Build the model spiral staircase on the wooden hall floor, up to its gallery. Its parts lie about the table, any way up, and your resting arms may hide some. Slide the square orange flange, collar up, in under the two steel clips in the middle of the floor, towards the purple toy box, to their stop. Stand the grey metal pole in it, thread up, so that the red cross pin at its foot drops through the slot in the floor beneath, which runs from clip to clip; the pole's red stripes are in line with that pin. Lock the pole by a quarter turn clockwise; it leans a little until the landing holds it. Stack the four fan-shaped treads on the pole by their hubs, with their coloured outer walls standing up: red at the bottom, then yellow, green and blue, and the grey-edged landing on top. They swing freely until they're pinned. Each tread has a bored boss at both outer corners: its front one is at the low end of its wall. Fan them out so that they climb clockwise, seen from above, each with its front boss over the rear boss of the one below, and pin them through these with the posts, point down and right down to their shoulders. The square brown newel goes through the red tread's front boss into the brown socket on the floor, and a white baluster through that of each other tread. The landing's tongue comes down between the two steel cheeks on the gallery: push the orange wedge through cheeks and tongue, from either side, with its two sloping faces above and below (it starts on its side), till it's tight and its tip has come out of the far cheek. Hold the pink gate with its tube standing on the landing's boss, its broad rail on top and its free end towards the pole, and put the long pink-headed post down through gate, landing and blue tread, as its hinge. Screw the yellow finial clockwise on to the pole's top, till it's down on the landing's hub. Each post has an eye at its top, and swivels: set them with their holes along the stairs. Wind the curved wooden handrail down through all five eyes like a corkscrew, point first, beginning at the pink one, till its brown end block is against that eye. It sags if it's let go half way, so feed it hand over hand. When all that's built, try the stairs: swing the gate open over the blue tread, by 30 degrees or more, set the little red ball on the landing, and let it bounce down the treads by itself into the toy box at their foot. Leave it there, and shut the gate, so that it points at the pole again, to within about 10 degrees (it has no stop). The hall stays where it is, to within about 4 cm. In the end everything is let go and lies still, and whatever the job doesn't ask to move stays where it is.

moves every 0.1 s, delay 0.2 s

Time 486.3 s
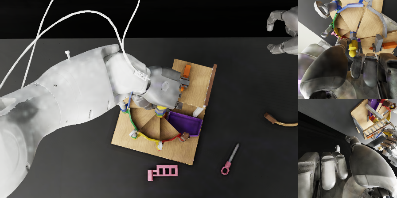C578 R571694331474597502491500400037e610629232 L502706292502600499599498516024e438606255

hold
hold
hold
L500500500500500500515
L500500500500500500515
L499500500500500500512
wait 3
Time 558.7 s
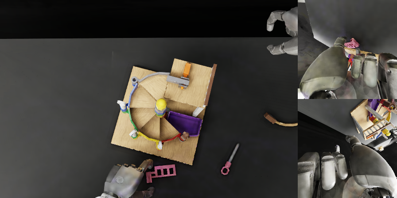C578 R571694331474597502491500400039e605617236 L492753245547588506491498600053e406687171

L498500502e498499503
L501500498e503501497
L499500502e497499504
L502500499e503501497
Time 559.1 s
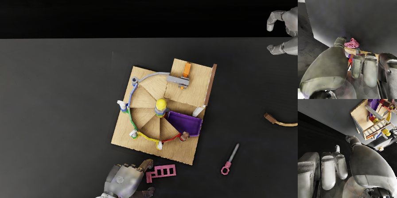C578 R571694331474597502491500400039e605617236 L492753245547588506491498600053e407687171

L498500502e497499503
L501501498e503501496
L499500502e497499504
L502500498e503501497
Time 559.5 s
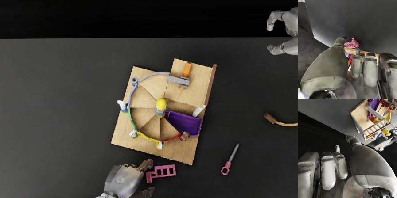C578 R571694331474597502491500400039e605617236 L492753245547588506491498600053e406687171

L498499502e497499503
L501500498e503501496
L499500502
L502501498
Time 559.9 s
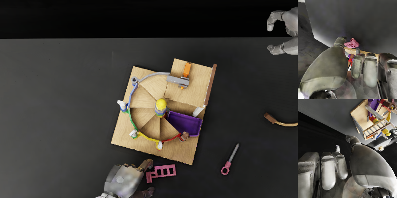C578 R571694331474597502491500400039e605617236 L492753245547588506491498600053e407687171

hold
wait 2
L500500500500500500492
L500500500500500500492
hold
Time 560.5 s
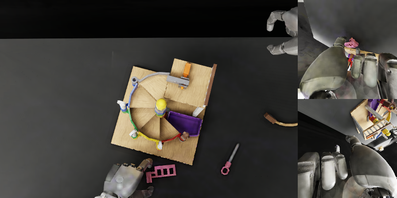C578 R571694331474597502491500400039e605617236 L492753244547588506491498600052e408688169

hold
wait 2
L499502500
L499503500e491498513
L500503500500501500500e489497516
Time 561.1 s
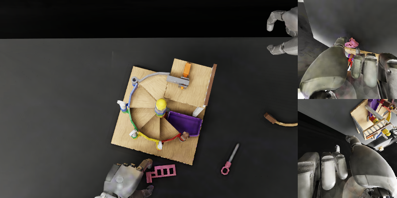C578 R571694331474597502491500400039e605617236 L492753244547588506491498600048e407687170

L498502501
L500501500
L500502500
Le495498509
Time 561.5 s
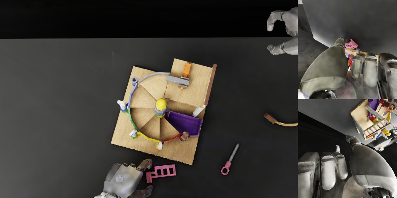C578 R571694331474597502491500400039e605617236 L492755244547588505492498600048e405687174

Le495498508
hold
hold
hold
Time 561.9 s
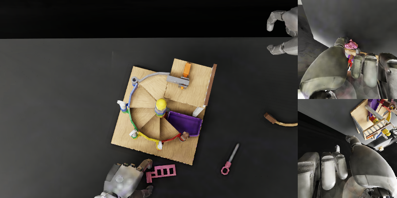C578 R571694331474597502491500400039e605617236 L492755244547588505492498600048e404687175

L500500499500501500460
L500500500500501500460
L499500500500500500476
L500500500500500500476
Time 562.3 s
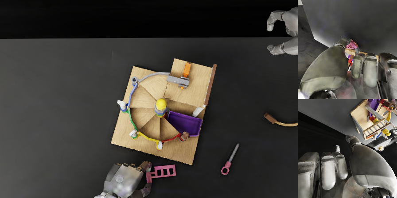C578 R571694331474597502491500400039e605617236 L492755244547588505493498600028e404686175

L500500500500500500476
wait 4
L496497501
L492493502
L484482503
L477473504
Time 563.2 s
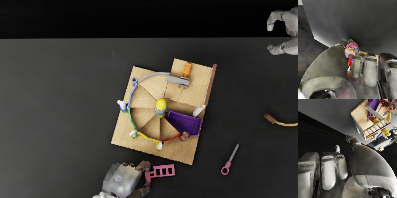C578 R571694331474597502491500400039e605617236 L489752245547588505492498600028e400683176

L471468504e469470507
L468464504e467463508
L467463505
L468463504
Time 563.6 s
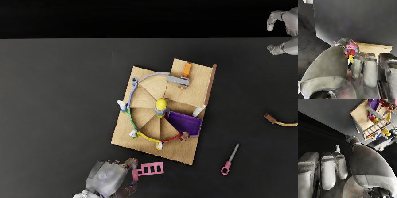C578 R571694331474597502491500400039e605617236 L479739247548588505492498600028e391672178

L474471503
L480479502
L490489501
L498499500e500498498
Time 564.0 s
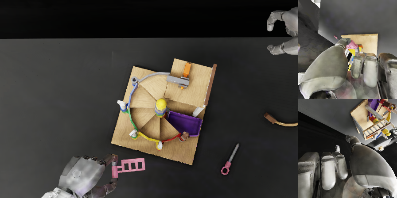C578 R571694331474597502491500400039e605617236 L468725249548588505492498600027e381657182

Le501503496
hold
hold
hold
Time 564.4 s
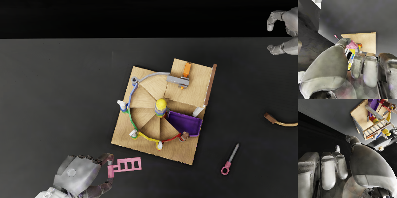C578 R571694331474597502491500400039e605617236 L467725249547588505493498600027e379653183

L502499499499500499490e500499502
L508496499497502496490e499499506
L514491499494503491490e499498510
L518486499492503488490e498496513
L519481500492503486490e498494515
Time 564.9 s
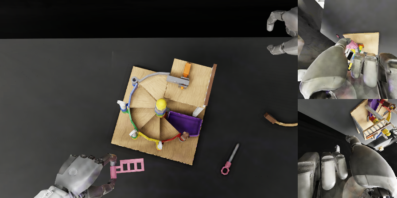C578 R571694331474597502491500400039e605617236 L472722248556583497496506600027e379652186

L518477502492503484490e498492515
L515474504491502484490e498491514
L511472507492500484490e498489512
L508473508493499485490e498489510
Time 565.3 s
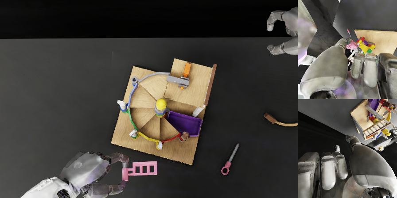C578 R571694331474597502491500400039e605617236 L479713248574565484503521598027e378649192

L504475509495498488490e498490507
L502480508497498491490e499492504
L501489505498499495490e499496503
L500496503e500498501
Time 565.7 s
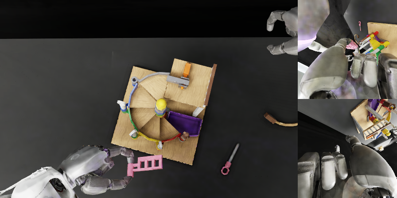C578 R571694331474597502491500400039e605617236 L481704251584551481505528596027e377646194

hold
hold
hold
hold
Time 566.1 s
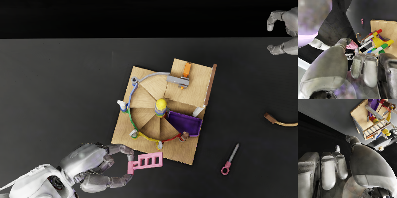C578 R571694331474597502491500400039e605617236 L481703251584550481505528596027e377646195

L501498502499499498490e500501501
L504494508497498495490e502506502
L509489515495496491490e503512505
L513484520493494486490e505516508
L515478526492493483490e507519510
L516475529491493482490e508520513
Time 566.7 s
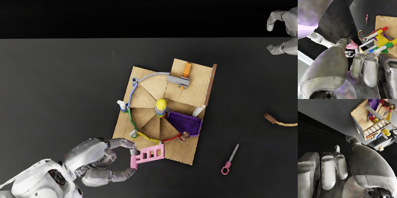C578 R571694331474597502491500400039e605617236 L485698259593533484503537593027e379651198

L516473529490494481490e510519515
L515471529491495480490e510518516
L514472527492495482490e511516516
L512476523493496485490e510513514
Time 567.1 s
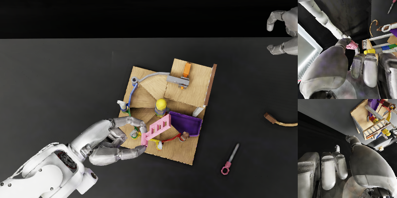C578 R571694331474597502491500400039e605617236 L491688270599506489507548587027e382658203

L508482517495498488490e508510511
L505489510497499493490e505505507
L502496503e502502503
hold
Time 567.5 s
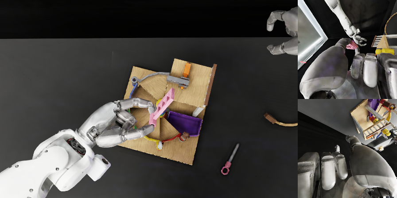C578 R571694331474597502491500400039e605617236 L495680277599488494512554583027e386662207

hold
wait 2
R493496500501497500500e499498500
R474486498505490499500e497492501
R451472494510481498500e495483501
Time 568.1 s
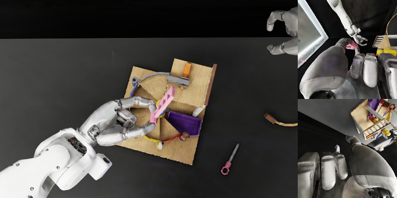C578 R570694331474597502492500400039e605616236 L495680277599487494512554583027e386662208

R434461487513474496500e492475501
R424455476516469495500e490470499
R420454462517465495500e490467496
R424458450517463494500e489466494
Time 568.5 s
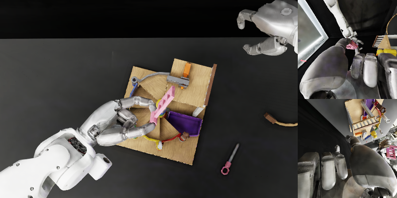C578 R542679324477597512530518406039e602607236 L495680277599487494512554583027e386662208

R434465442517464494500e489466491
R447474439515466494500e489469489
R462482442512471494500e491474489
R476489454508478495500e493480490
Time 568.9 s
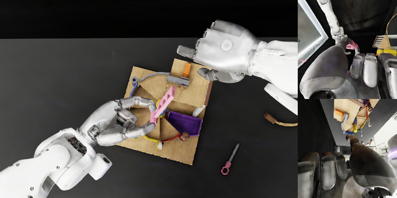C578 R513664299476594523576533443039e598594233 L495680277599487494512554583027e386662208

R487494473504487497500e495488494
R496498490502496499500e498496498
hold
hold
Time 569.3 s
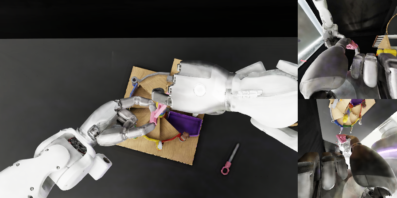C578 R507661285476594525587532463039e595588230 L495680277599487494512554583027e386662208

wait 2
R499504502500499500492
R498507503500499500492
R498508502
R498507502
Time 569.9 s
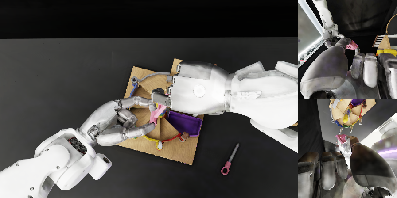C578 R506663286476594525587532464033e595588231 L495680277599487494512554583027e386662208

R499506502
R499506501
R498506501
R499505501e502506504
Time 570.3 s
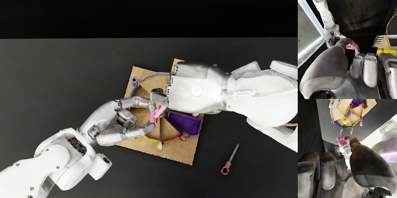C578 R506666287476594525587532464033e594589233 L495680277599487494512554583027e386662208

R499504501e502506503
R499504501
R499503501
R499503501
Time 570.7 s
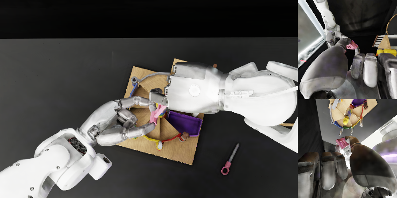C578 R505667287476594525587532464033e594591234 L495680277599487494512554583027e386662208

R499504501
R499503501
R499503501
R499503501
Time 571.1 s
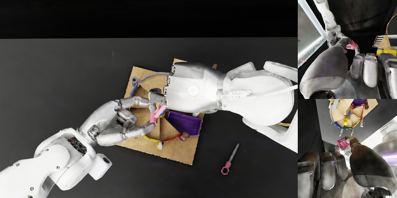C578 R505668288476594525587532464033e593591235 L495680277599487494512554583027e386662208

R499503501
R499504501
R499504500
R499503500
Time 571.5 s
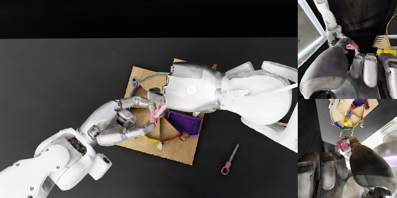C578 R505670288476594525587532464033e593592236 L495680277599487494512554583027e386662208

R500502501500500500469
R500501500500500500469
hold
hold
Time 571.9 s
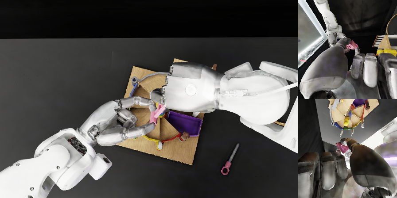C578 R504670288475594525587533464005e592592236 L495680277599487494512554583027e386662208

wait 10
L500500500500500500514
hold
L500500500500500500496
L500500500500500500491
hold
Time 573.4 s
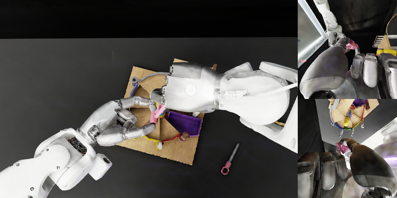C578 R504671288476594525587532464005e592592236 L495680277599487494512554583030e386662208

hold
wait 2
L500500500500500500516
L499500500500500500516
L498500501500500500520
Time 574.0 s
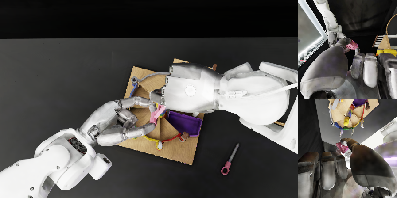C578 R504671288476594525587532464005e592592236 L495680277599487494512554583032e386662208

L498500501500500500515
L498500500500500500511
L498500500500500500506
L493501501
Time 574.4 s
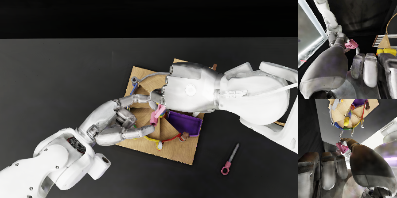C578 R504671288476594525587532464005e592592236 L494680277599487494512554583053e385662207

L488502501
L486502501
L489502501
L483493502
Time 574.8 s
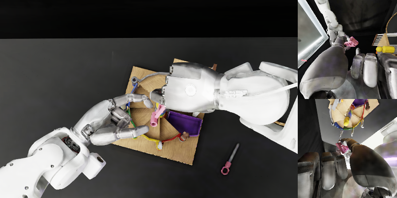C578 R504671288476594525587532464005e592592236 L490680278599487494512554583055e384659206

L476484502
L481481502
L488480501
L494489500
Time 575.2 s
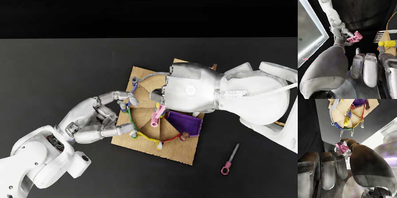C578 R504671288476594525587532464004e592592236 L482675279599487494512554583055e381653203

L498498500
hold
hold
R500499501500501501499e501500500
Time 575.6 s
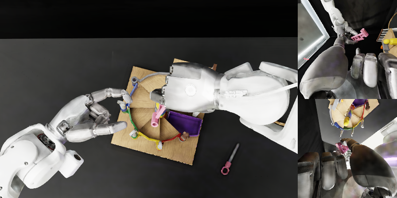C578 R504671288476594525587532464004e593592236 L481672279599487494512554584055e380650202

R498495501497504503499e503502499
R496491501494508506499e506504498
R496488502491511509499e509506497
R496485503488514511499e511508496
R497483503485516512499e513509495
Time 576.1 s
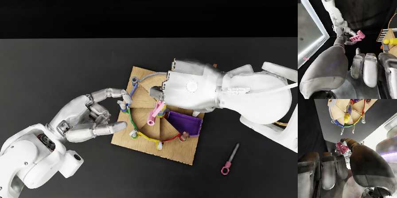C578 R503667289470593520580536452004e595594235 L481672279599487494512554583055e380650202

R498481502482517513499e514510494
R499480502481518514499e515511493
R501479501479517515499e516512492
R503478500478516515499e516512491
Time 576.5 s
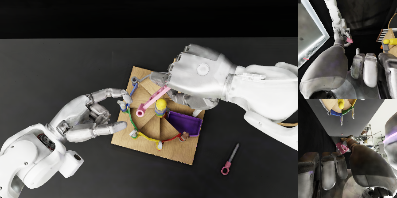C578 R502657290452587503552532421004e602599232 L481672279599487494512554583055e380650202

R504478499477515515499e515512490
R505479497477513515499e514512490
R506479496478511514499e513511490
R506480495480508513499e512510490
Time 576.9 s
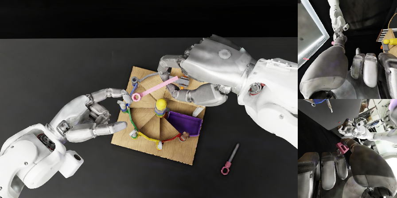C578 R503647290432572487528510405004e608603228 L481672279599487494512554583055e380650202

R505481495482506511499e510509491
R505483495484505510499e509508492
R505486495487504509499e508507492
R504490497491503506499e505505494
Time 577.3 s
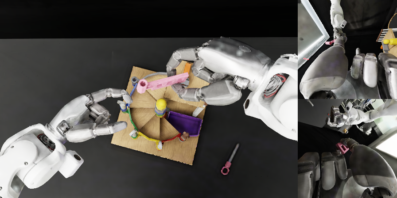C578 R505639288420556478520490403004e612607224 L481672279599487494512554583055e380650202

R502495498495501503499e503502497
R500498499e501501499
hold
hold
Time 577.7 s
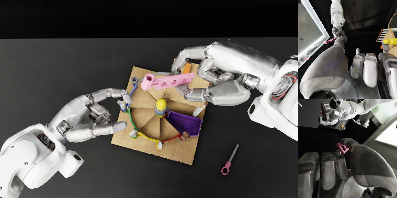C578 R506636287416549475519483403004e614608223 L481672279599487494512554583055e380650202

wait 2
Re500501500
R499501499498501501499e500502500
R498501499495501503499e500503501
R497501499493502505499e500504502
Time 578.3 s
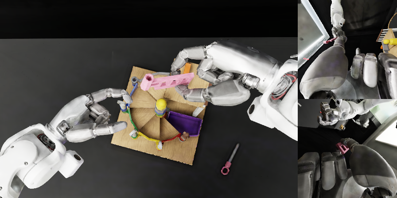C578 R506637287416548475518482403004e614609223 L481672279599487494512554583055e380650202

R496501499491502506499e500505502
R495501499489502507499e500507503
R495503499486503507499e500509504
R494504499484504508499e500510503
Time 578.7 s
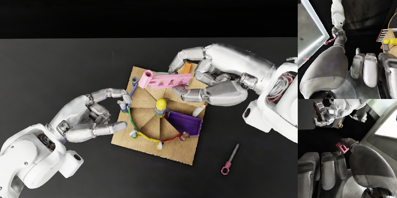C578 R504637287411536472518470406004e614611224 L481672279599487494512554583055e380650202

R494504499483504509499e500511504
R494504499481504510499e500512503
R495505499479505511499e500513503
R495507500477505511499e500514503
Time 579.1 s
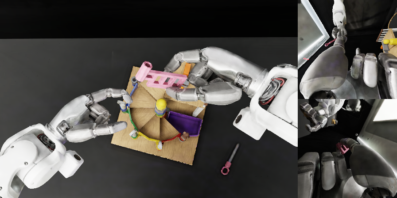C578 R502638287406515470518449416004e614616225 L481672279599487494512554583055e380650202

R495508500476505511499e500515503
R496509500475504511499e500516502
R497510500473504512499e500517502
R497511500471504512499e500518501
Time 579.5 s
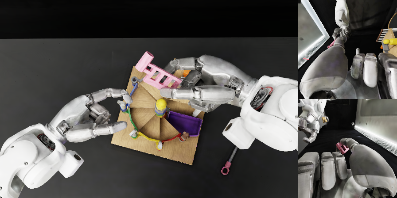C578 R500641287403488477524425438004e614622227 L481672279599487494512554583055e380650202

R497512499471504512499e500519500
R497513499470504512499e500519499
R498514499469503512499e500519498
R499515498469503513499e500519497
